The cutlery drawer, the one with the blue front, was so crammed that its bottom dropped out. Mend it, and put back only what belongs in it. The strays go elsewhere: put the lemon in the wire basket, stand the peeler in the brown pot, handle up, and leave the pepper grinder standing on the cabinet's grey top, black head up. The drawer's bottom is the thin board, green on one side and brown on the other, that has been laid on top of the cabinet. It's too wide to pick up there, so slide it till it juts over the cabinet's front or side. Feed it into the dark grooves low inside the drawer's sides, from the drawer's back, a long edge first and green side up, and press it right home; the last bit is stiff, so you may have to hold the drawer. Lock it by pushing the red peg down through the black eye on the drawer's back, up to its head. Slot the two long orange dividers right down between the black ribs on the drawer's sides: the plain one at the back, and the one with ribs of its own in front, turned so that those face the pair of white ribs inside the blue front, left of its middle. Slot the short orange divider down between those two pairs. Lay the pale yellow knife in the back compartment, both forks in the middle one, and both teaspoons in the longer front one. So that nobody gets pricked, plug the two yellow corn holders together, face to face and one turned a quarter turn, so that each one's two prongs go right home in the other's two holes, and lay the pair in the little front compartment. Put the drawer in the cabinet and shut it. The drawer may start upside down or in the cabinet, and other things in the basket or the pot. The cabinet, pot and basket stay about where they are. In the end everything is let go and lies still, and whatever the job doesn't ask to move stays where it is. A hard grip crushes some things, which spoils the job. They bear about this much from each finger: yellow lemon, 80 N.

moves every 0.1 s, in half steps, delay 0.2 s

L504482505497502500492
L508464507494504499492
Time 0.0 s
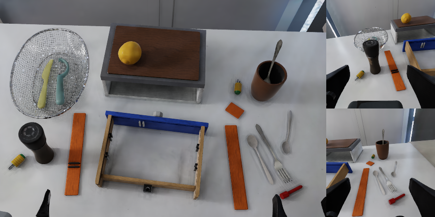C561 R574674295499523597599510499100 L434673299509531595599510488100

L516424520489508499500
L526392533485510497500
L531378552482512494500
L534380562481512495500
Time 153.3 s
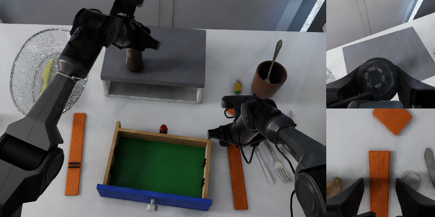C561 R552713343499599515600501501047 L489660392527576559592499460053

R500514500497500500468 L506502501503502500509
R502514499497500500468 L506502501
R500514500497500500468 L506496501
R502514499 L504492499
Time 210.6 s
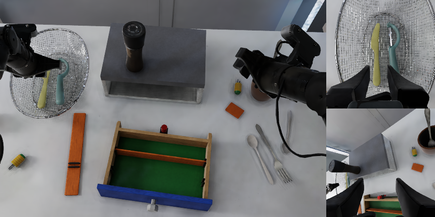C561 R546644356469567567578559477054 L422690383503595531600497502030

L491480505
L491478505505498503500
L491478505
L493480503
L494480505
L494480505
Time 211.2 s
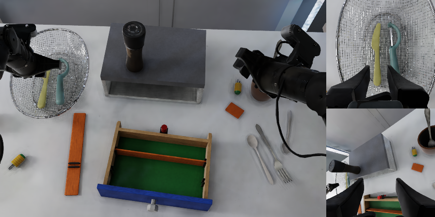C561 R546644356469567567578559477054 L422690383502595531600497502030

L494480505
L494480505
L494480505
L495480504
L495484504
L497490503
L500496503
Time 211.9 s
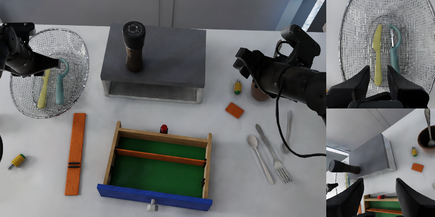C561 R546644356469567567578559477054 L421688383501595532600498503030

L500496503
L500496503
L500496503
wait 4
L500508503
L501520504
L499544511
L498568517
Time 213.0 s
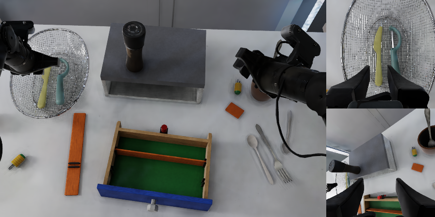C561 R546644356469567567578559477054 L421687384501594533600498503030

L499590518
L500598516497498500500
L501592514
L503582513
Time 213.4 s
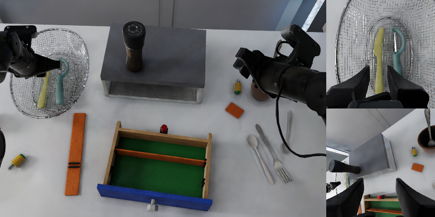C561 R546644356469567567578559477054 L420695387500594534600498503030

L505566509
L505556506
L505540503
L506532501
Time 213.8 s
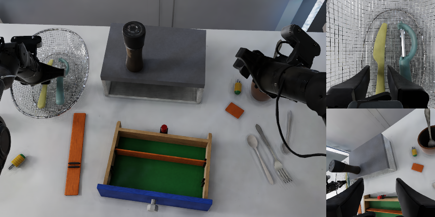C561 R546644356469567567578559477054 L420707389500594534600498504030

L506524498
L506518498
L507518497
L506518495
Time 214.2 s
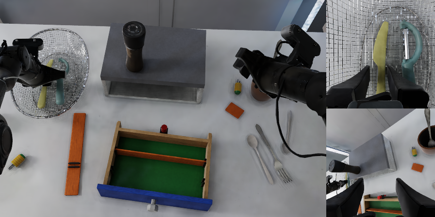C561 R546644356469567567578559477054 L419709389500594534600499505030

L506516495
L506516495
L506516495497500500469
L506516495497500500469
L506516495497500500484
L506518495496500498488
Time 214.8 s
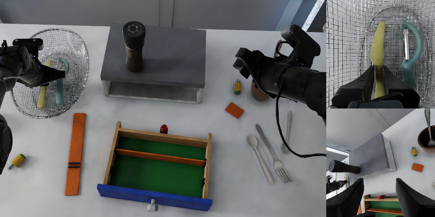C561 R546644356469567567578559477054 L419709390500594534600499505014

L506518495496500498488
L506516495497502500488
L506506495
L505494493
L507466492
L507438492
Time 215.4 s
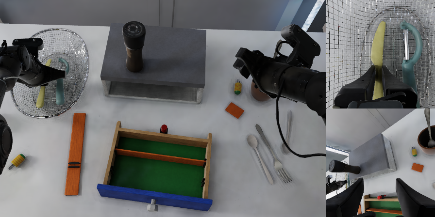C561 R546644356469567567578559477054 L419709390500594534600498505012

L506418495
L506408498
L505426496
L503448495
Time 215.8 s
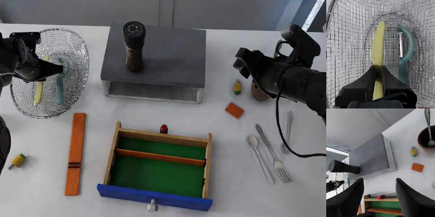C561 R546644356469567567578559477054 L420701389500594533600498505011

L503472495
L503486495
L503492497
L504492499
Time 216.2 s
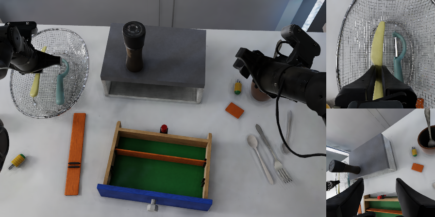C561 R546644356469567567578559477054 L420694389500594533600498504011

L504492499
L504492499
L503492497
L503494497
L503492497
L503492497
L503494497
L503494497
L503494497
L504492499
L504492499
L502494499
L502494499
L503494500
L503494500
L503494500
L502494499
L502494499
L502494499
L502494499
L502496499
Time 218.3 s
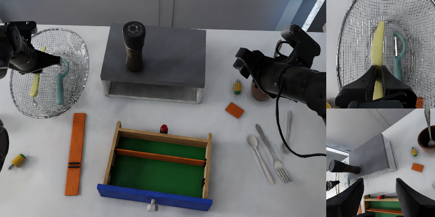C561 R546644356469567567578559477054 L420693389500594533600498504011

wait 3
L512492493500506500490
L523486487500512500490
L546480474501526502490
L565478463501536502490
L560484470500532500490
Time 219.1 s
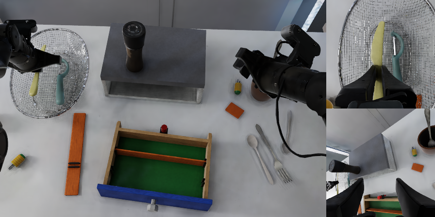C561 R546644356469567567578559477054 L421690388501594533600499501011

L564484472503534500490
L568484466503536500490
L559488471503532500490
L566488470504534499490
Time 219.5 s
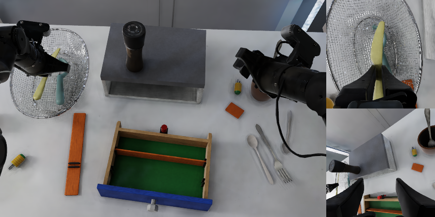C561 R546644356469567567578559477054 L430686382505594533599500483011

L571486466504538499490
L557490472504532499490
L563490470504534499490
L568492466504536499490
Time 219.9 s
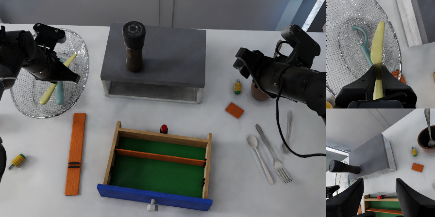C561 R546644356469567567578559477054 L440683375511594532593501464011

L559496471503530500490
L565496469503534500490
L569496465503536500490
L557498472502530499490
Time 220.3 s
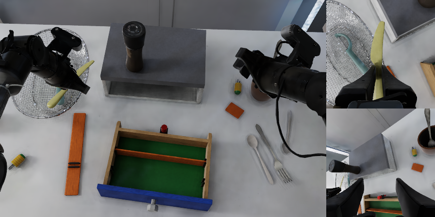C561 R546644356469567567578559477054 L449681370516594531585502448011

L563500467502532499490
L570502462502536499490
L558504467502530499490
L562506466503534500490
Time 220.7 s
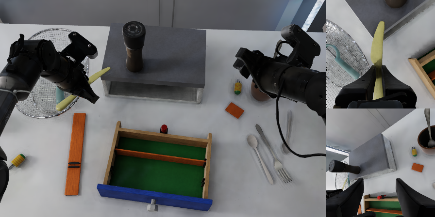C561 R546644356469567567578559477054 L458679365521593529574503433011

L568508461503538500490
L557508469502530499490
L563510467502534499490
L568512463502536499490
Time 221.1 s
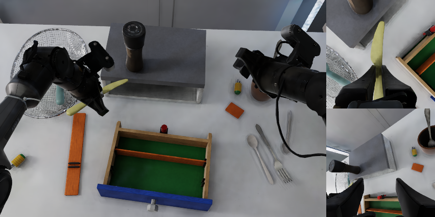C561 R546644356469567567578559477054 L467679358525593525560505420011

L556512468502530499490
L562514463502532499490
L568516461504536499490
L556514468502530499490
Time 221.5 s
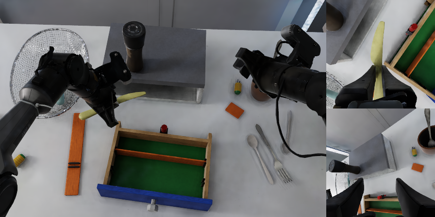C561 R546644356469567567578559477054 L476680353529593520544506410011

L562518466502532499490
L567520462502534499490
L558522467502530499490
L561528464500532500490
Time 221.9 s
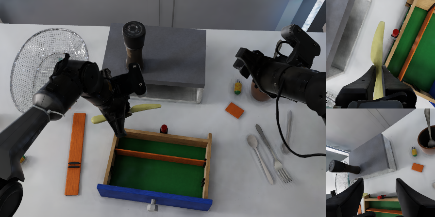C561 R546644356469567567578559477054 L485681348532593517527508404011

L566536460500536500490
L555534466500530500490
L558540467500530500490
L559548465500530500490
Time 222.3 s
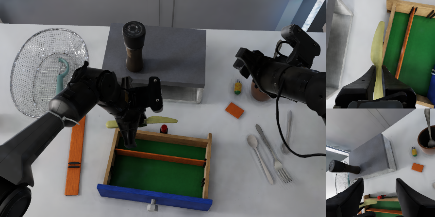C561 R546644356469567567578559477054 L494683342535593512508509401011

L553564467498528501490
L544574472498522501490
L526582484498512501490
L515584493497506500490
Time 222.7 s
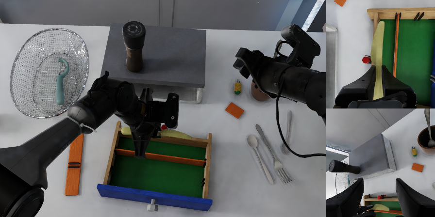C561 R546644356469567567578559477054 L502689337536593507492511401011

L507574497
L505562496
L505544496
L505534496
